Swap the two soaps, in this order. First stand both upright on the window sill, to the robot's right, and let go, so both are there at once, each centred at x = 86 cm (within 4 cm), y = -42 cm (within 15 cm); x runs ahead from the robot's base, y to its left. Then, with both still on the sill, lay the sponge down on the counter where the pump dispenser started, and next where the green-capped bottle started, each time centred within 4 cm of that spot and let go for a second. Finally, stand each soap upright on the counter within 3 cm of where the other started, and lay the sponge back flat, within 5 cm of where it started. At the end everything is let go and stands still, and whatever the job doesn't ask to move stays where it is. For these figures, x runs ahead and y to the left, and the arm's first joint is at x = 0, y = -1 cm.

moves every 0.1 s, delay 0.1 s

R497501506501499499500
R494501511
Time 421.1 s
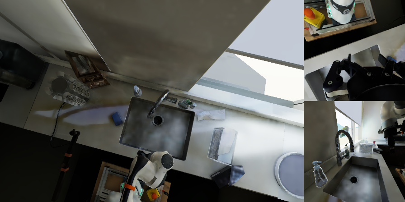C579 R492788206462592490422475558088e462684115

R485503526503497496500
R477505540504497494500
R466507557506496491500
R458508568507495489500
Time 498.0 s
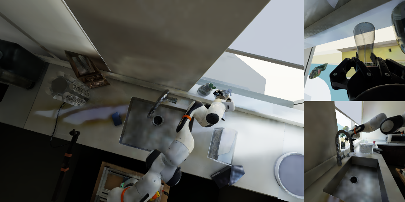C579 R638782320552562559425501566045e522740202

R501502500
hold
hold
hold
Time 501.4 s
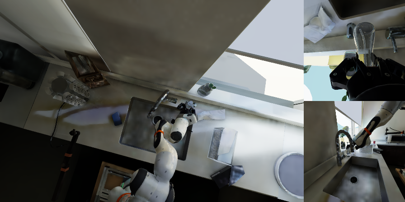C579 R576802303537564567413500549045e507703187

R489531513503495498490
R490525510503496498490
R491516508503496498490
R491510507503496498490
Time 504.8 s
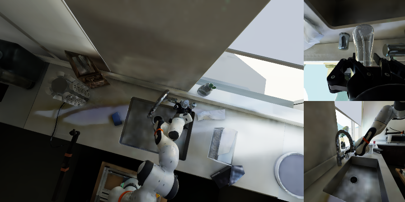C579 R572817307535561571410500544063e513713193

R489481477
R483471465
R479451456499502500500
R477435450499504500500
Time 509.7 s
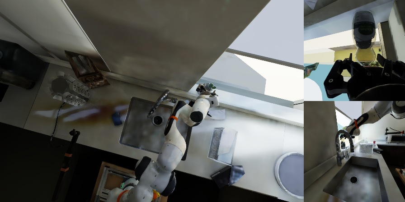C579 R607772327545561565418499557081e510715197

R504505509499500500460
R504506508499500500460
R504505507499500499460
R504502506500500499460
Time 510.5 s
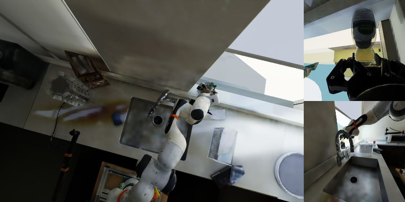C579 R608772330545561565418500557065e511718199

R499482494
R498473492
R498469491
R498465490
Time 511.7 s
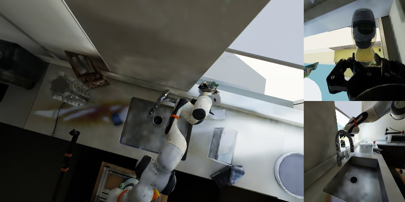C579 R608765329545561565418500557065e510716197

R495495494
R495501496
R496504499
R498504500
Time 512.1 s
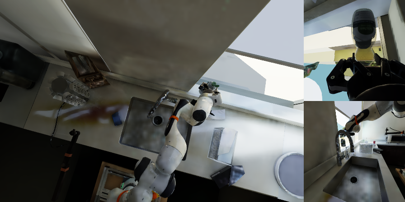C579 R607763327545562565418500557065e509713196

R500502501
R502500501
R503498502
R503497502
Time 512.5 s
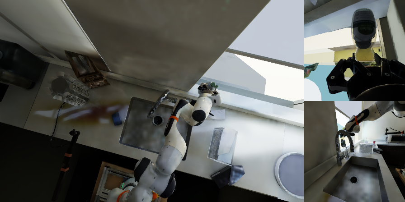C579 R607764327544562564418500557065e509713196

R502497502
R502497503
R502498503
R502498502
R502499502
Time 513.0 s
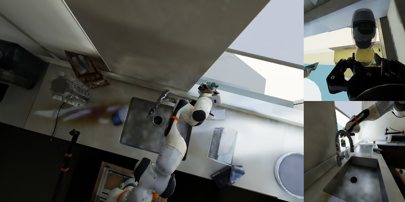C579 R607763327544562565418500557065e509713196

R501499502
R501500502
R501500502
R501501502
R501501502
R501502501
R501502501
R498495499
R496488496
R489471488
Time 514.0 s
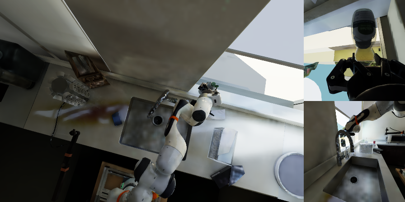C579 R607763327545562565418500557065e509712195

R481454480500501500490
R472435469
R462424459498502502490
R454421451497503503490
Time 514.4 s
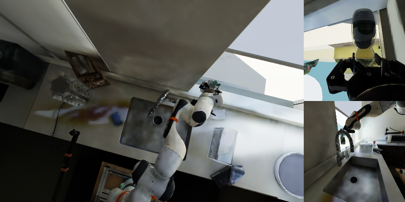C579 R604746325546558567417501556065e505705191

R449421447496503504490
R442427448496503505490
R437433451496503505490
R429442458497503504490
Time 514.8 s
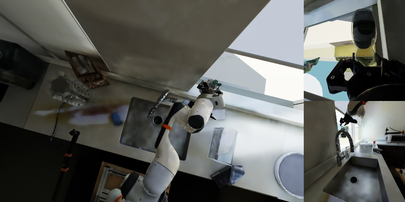C579 R591719316547558566418502557065e494693180

R423448465497503504490
R416459475497502504490
R412467482498502505490
R409477491498501504490
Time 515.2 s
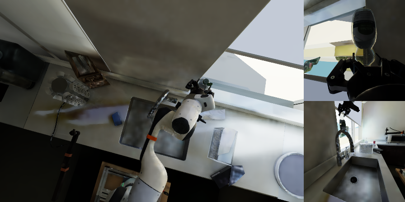C579 R572702313547559566418502557065e485685170

R407486497498501504490
R406495505498500503490
R407501510498500503490
R409506514498500503490
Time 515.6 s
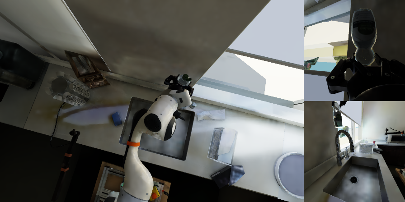C579 R540694317545560566417501555065e477682165

R411509516498500503490
R414514517
R416517519
R421528520
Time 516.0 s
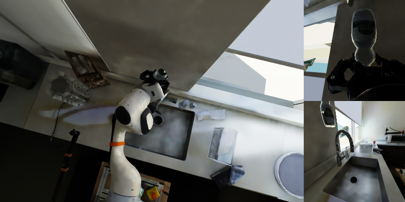C579 R515696324543561567416501553065e473682165

R425538523
R436554523
R445565522
R458578517499503501490
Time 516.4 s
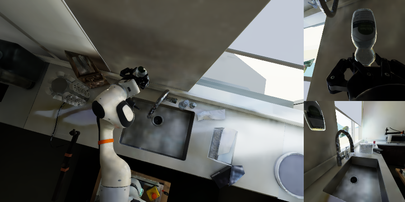C579 R489709332543561567416500554065e470683170

R467587512499504501490
R477593507500504501490
R484596503500504501490
R491597499500504501490
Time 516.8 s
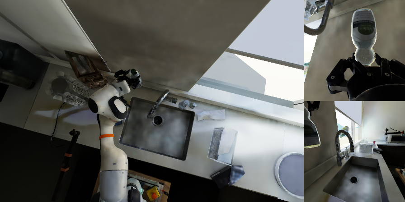C579 R480735336545562565417501556065e469687178

R495597497500504501490
R497596496500504501490
R497596496501504501490
R497588496501503501490
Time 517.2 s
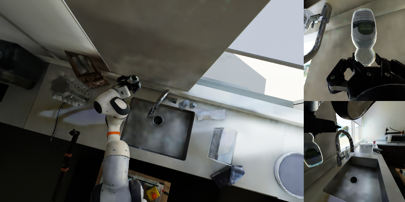C579 R479760337547562563419501559065e469690185

R497580496
R498565495
R499553495
R500541495
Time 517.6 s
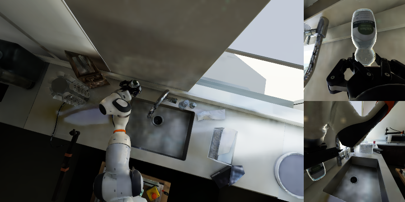C579 R477787337547562563420500560065e469696194

R501532495
R501523495
R501517496
R501512496
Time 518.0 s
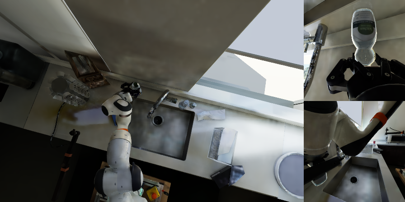C579 R477796337547562563420500560065e468699197

R501510496
R501506497
R501504497
R500503497
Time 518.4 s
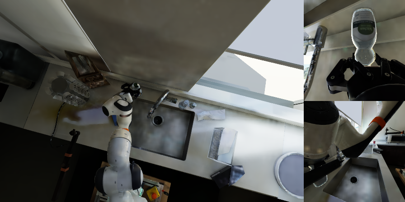C579 R477798337547562563420500560065e468700198

R500502497
R500503497
R501503497
R500503497500501500521
R500502496499501500521
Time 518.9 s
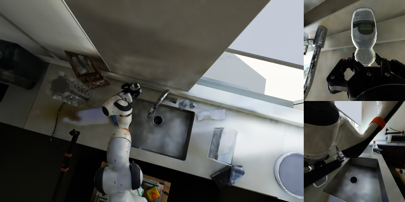C579 R477798337547562563420499561065e468700198

R500502496499501500521
R501502496499501500514
R501502496499501500505
R502502496
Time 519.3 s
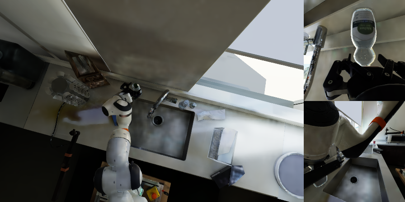C579 R477798337548561563420500561086e467700198

R501502496
R501502496
R501502496
R501502496
R501502496
R501501497
R501500498
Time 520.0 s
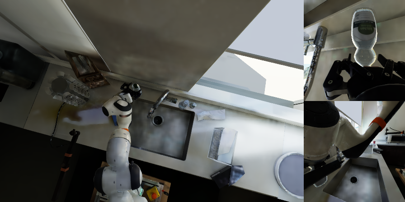C579 R477798337548562563421500561086e467700198

hold
hold
hold
hold
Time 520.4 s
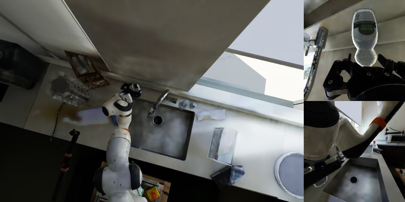C579 R478798336548562562421500561086e467700198

hold
R496496496
R493492492
R486484482
R480477473
R475469464
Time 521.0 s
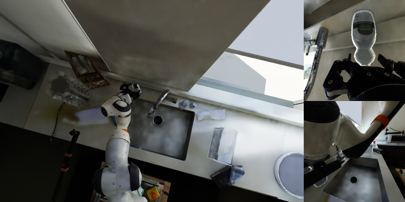C579 R475796334548562562421500561086e466697195

R472464457
R475465458
R478469460
R486478469
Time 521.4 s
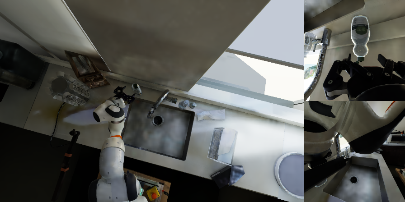C579 R466786324548562562421499562086e464691186

R491485476
R496492486
R499496492
R500498497
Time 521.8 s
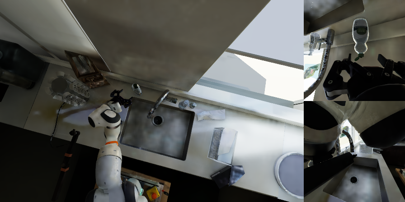C579 R464782319548562562421499562086e464688180

hold
hold
hold
hold
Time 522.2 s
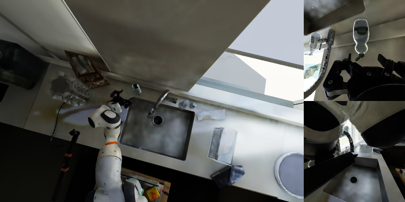C579 R464783318548562562421500562086e464687180

hold
hold
hold
hold
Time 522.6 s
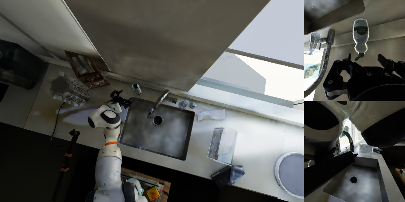C579 R464782318548562562421500561086e464687179

hold
hold
hold
hold
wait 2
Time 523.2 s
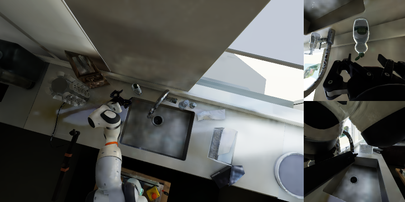C579 R464782318548562562421500561086e464687179

hold
hold
hold
hold
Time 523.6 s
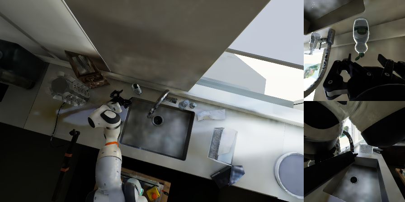C579 R464782318548562562421500561086e464687179

hold
hold
hold
hold
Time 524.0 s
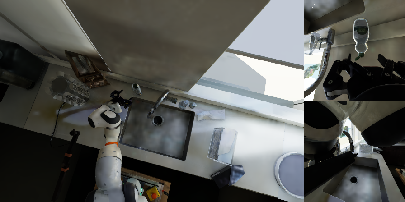C579 R464782318548562562421500561086e464687179

done
